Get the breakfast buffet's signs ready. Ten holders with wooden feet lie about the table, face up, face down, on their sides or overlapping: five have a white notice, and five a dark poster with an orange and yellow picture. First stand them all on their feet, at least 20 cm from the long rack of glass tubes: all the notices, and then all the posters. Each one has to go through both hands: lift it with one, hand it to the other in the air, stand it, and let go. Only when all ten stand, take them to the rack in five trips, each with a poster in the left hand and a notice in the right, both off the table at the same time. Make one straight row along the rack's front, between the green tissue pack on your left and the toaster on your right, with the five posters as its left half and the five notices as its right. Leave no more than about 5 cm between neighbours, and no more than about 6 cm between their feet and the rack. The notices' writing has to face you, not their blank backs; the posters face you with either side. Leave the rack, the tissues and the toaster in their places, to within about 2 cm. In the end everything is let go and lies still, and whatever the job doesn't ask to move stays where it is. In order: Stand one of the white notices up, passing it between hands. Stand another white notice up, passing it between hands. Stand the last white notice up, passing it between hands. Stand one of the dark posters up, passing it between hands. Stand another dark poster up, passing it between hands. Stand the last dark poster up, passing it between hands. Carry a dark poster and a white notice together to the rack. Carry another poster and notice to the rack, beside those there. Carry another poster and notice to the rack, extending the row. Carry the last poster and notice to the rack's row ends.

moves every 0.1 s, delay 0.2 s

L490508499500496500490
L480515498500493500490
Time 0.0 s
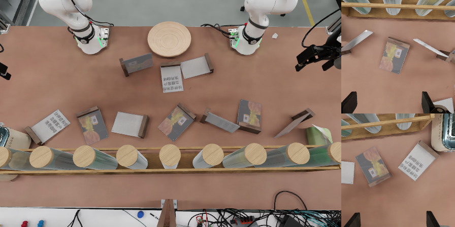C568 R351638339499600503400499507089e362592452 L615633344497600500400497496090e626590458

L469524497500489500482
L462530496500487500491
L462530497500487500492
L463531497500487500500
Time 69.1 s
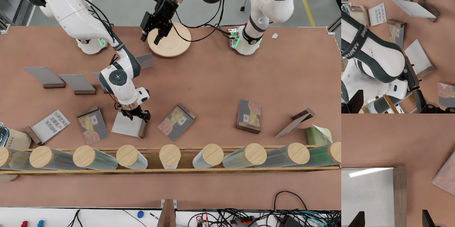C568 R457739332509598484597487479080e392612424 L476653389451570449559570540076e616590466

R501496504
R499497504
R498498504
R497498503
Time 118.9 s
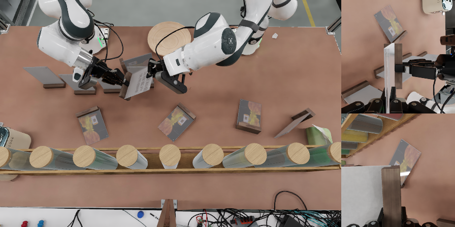C568 R449689361569571487430570514024e368589470 L476662356430571514431429514007e600602437

hold
hold
R500502501
R500502501
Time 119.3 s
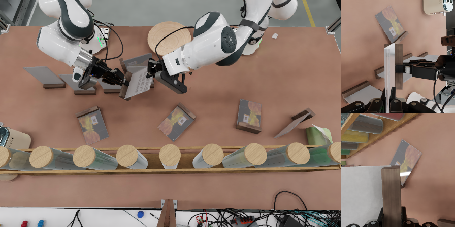C568 R449688360569571486430570514024e368589470 L476661356431571513430430514007e600602437

R500502501500500500524
R500502502500500500524
R493495503500500500526 L498502506498504499493
R485488503500500500519 L496502511496508498493
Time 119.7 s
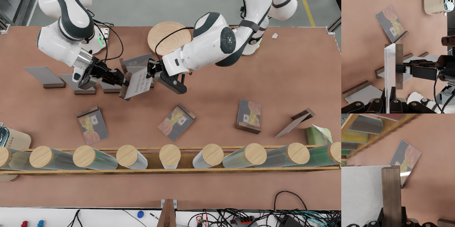C568 R449688360569571486430570514028e368589470 L476661356432572513430430514007e600602436

R470484502502503502518 L493503518493514496493
R458479500503506504514 L490504523491519494493
R449482498504509506526 L489508523490521494493
R446487498505511507515 L488511521490522494493
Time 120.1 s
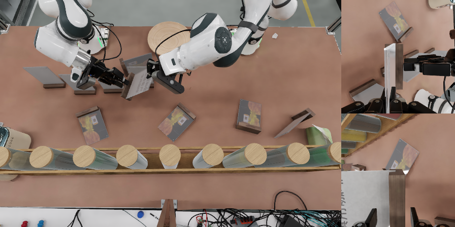C568 R445688360568572488429569515056e368589470 L476665358437576516427435522007e599603436

R454494501505511506513 L490510516491519496493
R455502501506512507500 L492512513492518496493
R454508501507512509500 L493513511492518496493
R457510501507512508500 L495512510492517496493
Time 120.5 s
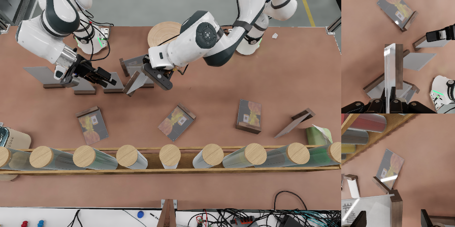C568 R432684357562578486426563525076e366589475 L474669364446582519428444541007e595606434

R456512499507512508500 L494512510492518496493
R455514498507513509500 L494514510492519496493
R459514499507512509500 L494512509492518496493
R459517498507513509500 L494514509492519496493
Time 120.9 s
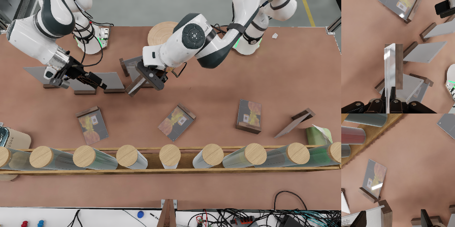C568 R419688356552584485425554538076e366589475 L473675365455587520432452556007e592608433

R460521497507513509500 L494515509492520495493
R464522496507512508500 L495513508493519496493
R465528494507512509500 L494514508493519495493
R466533492508512510500 L494516507492520495493
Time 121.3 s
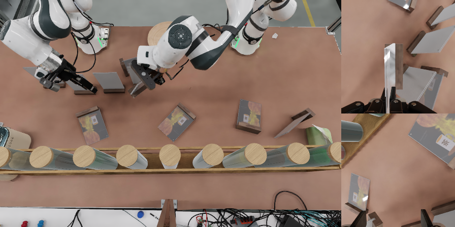C568 R407692355543589486425544550076e366589475 L473682367465591520440461570007e588612431

R470532491507512509500 L495514507493518496493
R471535489507512509500 L495516508493519495493
R472537487506513510500 L496518508492520495493
R476534486505512509500 L496515507493519495493
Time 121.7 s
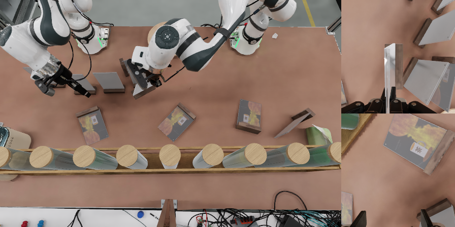C568 R397700355533594490428532562076e367589471 L473689367474595518449471581007e584615430

R478537486506513510500 L496517507493520495493
R479540486507513510500 L496519507492521494493
R483534486505511509500 L497515506493519495493
R485537486506512509500 L497519506493520494493
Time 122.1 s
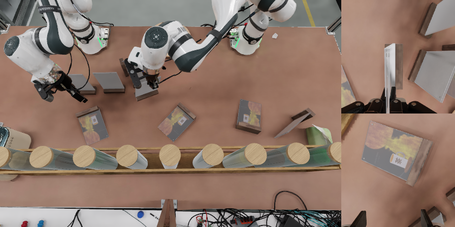C568 R389710354522597494433519572076e367590464 L473696368483598514462481590007e581619430

R486540486506514510500 L498521506492522493493
R490532488505511508500 L499515505494518494493
R493533488505511508500 L498518505494517495493
R494531489504511507500 L498518504494516496493
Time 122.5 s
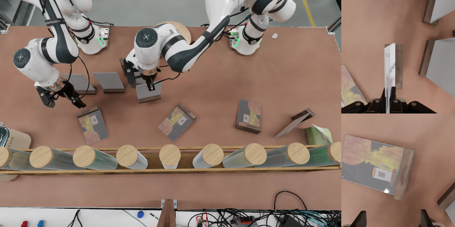C568 R383720353511599500441506581076e367591455 L472703368492599508477490597007e577622430

R495529489504511507500 L499518503494515496493
R498523490503508505500 L498512503496512497493
R500520491502506504500 L498511503497509498493
R501517492502505504500 L498509503498508499493
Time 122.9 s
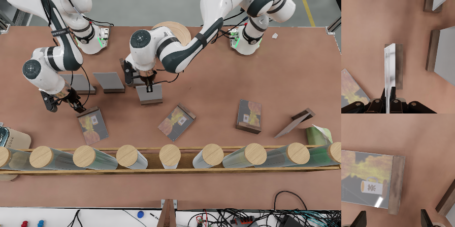C568 R380729352503600506450497586076e367594447 L472710369498600504488496599007e575625430

R502516494502505504500 L498507502498507500493
R503515495502505504500 L498507502498507500493
R503514495502504503500 L498506502498506500493
R502513496502504503500 L499506503498506500493
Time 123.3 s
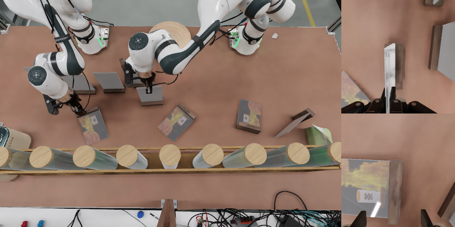C568 R379733351499600508455492589076e367596442 L472715369500600502492498600007e573626430

R501512496503504503500 L499505504498506500493
R500512497503504503500 L499505504498506500493
R501509497502503502500 L500502504498506500493
R502507497 L500500505499505501493
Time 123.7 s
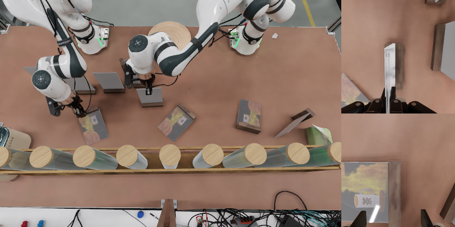C568 R379736351497599510459489590076e367597439 L472718369501600501494499600007e572628429

R502505497 L501498505499505501493
R502503498 L501498505499504500493
R502502498 L502498505499504500493
R502502498 L502498505499504500493
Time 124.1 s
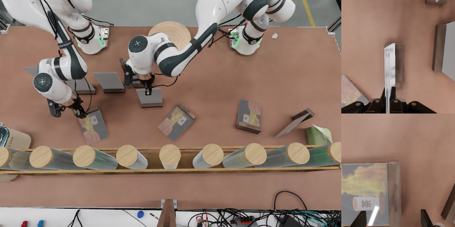C568 R379738350496599512460488591076e367598437 L472718368500600501495499600007e572628430

R501502499 L502498505499504500493
R500502499 L503498505
L503498505
L503498504
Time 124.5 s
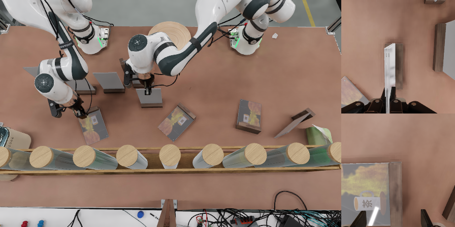C568 R379738350496599512461488591076e367598436 L471718369500600499498501600007e572627430

L503498502
L501498501
L499498501
L498498501
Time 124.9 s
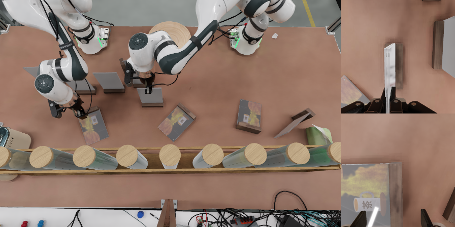C568 R379738350496599512461487591076e367598436 L472718370501600499499501600007e573626431

L498498501
L498498501
L498498501
L498499501
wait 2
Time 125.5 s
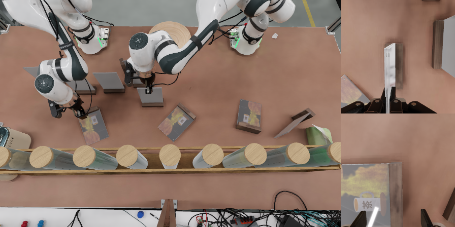C568 R379738350496599512461487591076e367598436 L472718370501600499499501600007e573626431

hold
hold
hold
R498514503 L499500499501500500529
R496528505 L499500499501500500529
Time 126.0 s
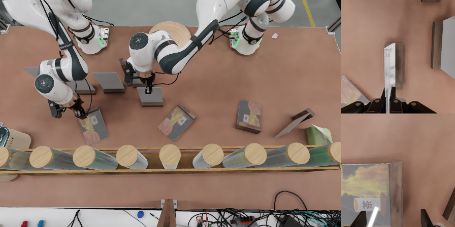C568 R379738350496599512461487591076e367598436 L472718370501600500499500600007e573626431

R496542507 L499500499500500500529
R496551506 L500502499500500500517
R497542504 L502489500501500499505
R498528502 L502474501
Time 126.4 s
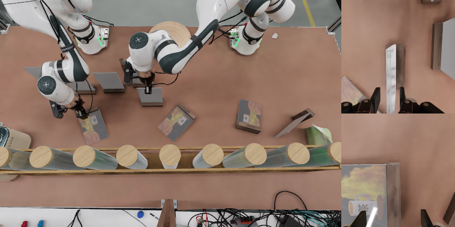C568 R379744351495599513460486591076e367600433 L472717369500600499499501600034e573626431

R499513499 L501460501
R500503498 L500462501
R500499497498501500460 L500475502
R500499497498501500460 L500490503
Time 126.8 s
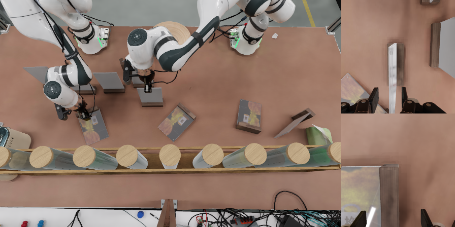C568 R378752353496599514460486591076e367603428 L472710369501600500499500600036e573625431

R500500498498501501460 L500501503
R500500499499500501460 L500505503
R500500501499500500460 L500505503
R500500502500500500464 L499505503
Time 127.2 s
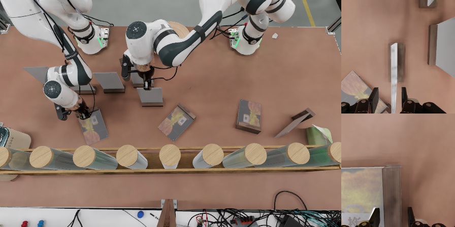C568 R378752352495599512461487591039e367603428 L472705369500600500499500600036e574624432

R500500502500500500476 L499505502
R500500502500500500476 L499504501
R500500502500500500476 L500503500
R500500502
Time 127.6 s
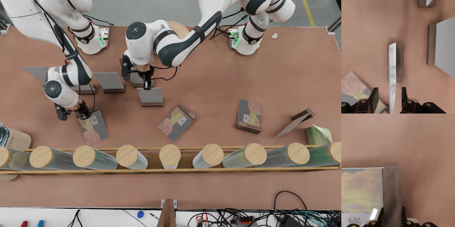C568 R378752352495599512461487591024e367603428 L472705370501600500499500600036e574624432

R500500502
R500500502
R500500502
R502484502499499499490 L500487499496504503524
R503468502499497498490 L501474499493509504524
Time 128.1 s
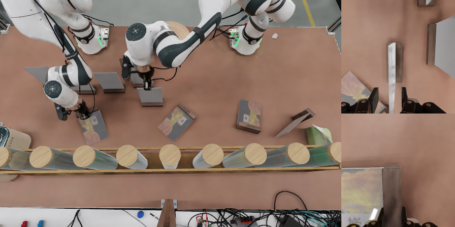C568 R378752352495599512461487591024e367603428 L472706370501600501499499600036e574624432

R509453502498492494490 L503463500490513506536
R514439502497487491490 L510457501488515505523
R524431505497481487490 L516455502487516505514
R529428507496478485490 L520457502486517504500
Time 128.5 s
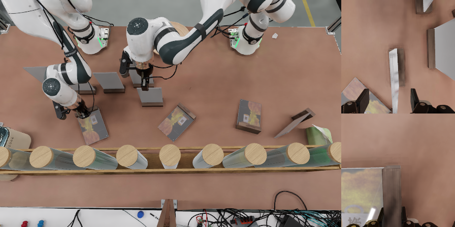C568 R379748351496599510458489590024e367601432 L469700369495600497506503600067e576621433

R535430509496476484490 L523460502486517504500
R539433509496476483490 L524463502486517504500
R541441509496477484490 L525468502487515503500
R542447507496478485490 L525472502487514503500
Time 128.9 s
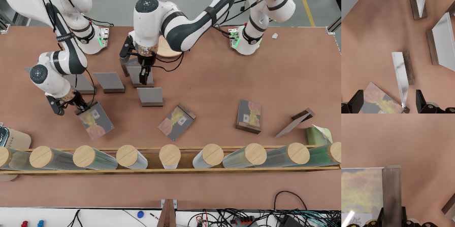C568 R386730352506600506440499580024e368595444 L471687370486598489521514597075e584611438

R539456506497481487490 L524478502488512502500
R541460505497482487490 L524480502488512502500
R545461504497481486490 L524480502488512502500
R545462503497482486490 L523481502489511502500
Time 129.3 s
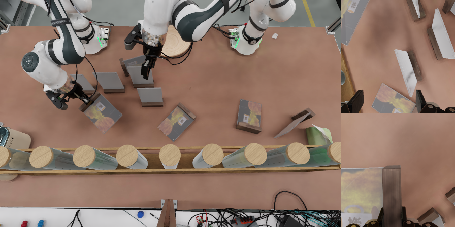C568 R396718354516599504426510567024e368592454 L475678370479596482532524592075e592603443

R549461502497481485490 L525480503489511503500
R552460501496481485490 L527479503489511503500
R551462500496482485490 L526481504490511503500
R553463500496482485490 L528481506491511503500
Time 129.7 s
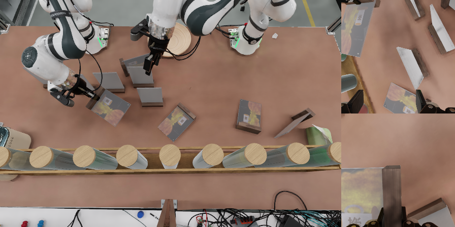C568 R407711356525597505418519554024e369591457 L478673371473594477541533585075e598598448

R555464501496481485490 L528481508491511504500
R553466501497481485490 L526483508492511504500
R555466501497481485490 L528484509492511505500
R557467501496481484490 L529484509492511505500
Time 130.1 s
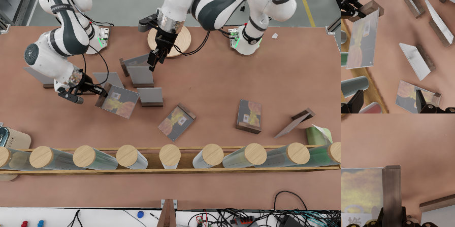C568 R419705357534594506413529540024e370591458 L483667371467590472548541577075e605594454

R555470499496481485490 L529486509492510504500
R557472499497481484490 L531486509492510504500
R560474498497480484490 L532486509491511505500
R559476496498481484490 L531487508492510505500
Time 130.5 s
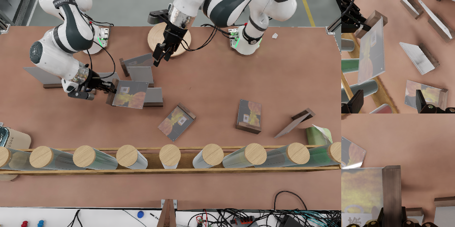C568 R431700359541591508411538525024e371591458 L489663372460587470555549568075e612591460

R561479495498481483490 L534488507492510505500
R563480495498480483490 L535488508491510504500
R561481494498481483490 L533488508492510504500
R562481494498481483490 L533488511492510505500
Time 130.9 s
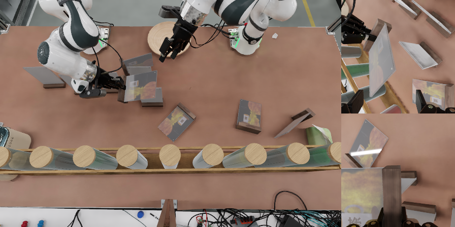C568 R444696361547587512412547509024e372591456 L495659373453583469559556558075e618590466

R564481495498480482490 L533489512492511505500
R561481495498481483490 L532490512492510505500
R559482495498482483490 L531491512493509505500
R555482494499483484490 L528492511494508505500
